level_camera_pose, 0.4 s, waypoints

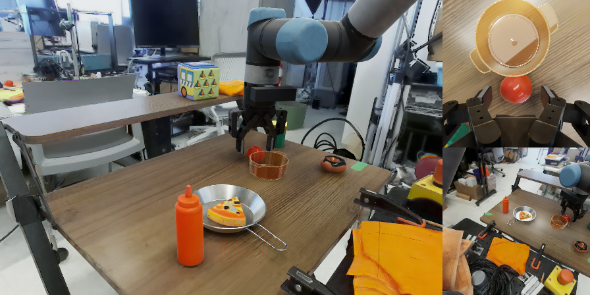R 93 265 675, 0 100 0, -96 0 -29, 66. Camera 302, 2 37 93, 100 -4 0
R523566419500600500404500471066

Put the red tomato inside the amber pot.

R524568418500600499404500471062
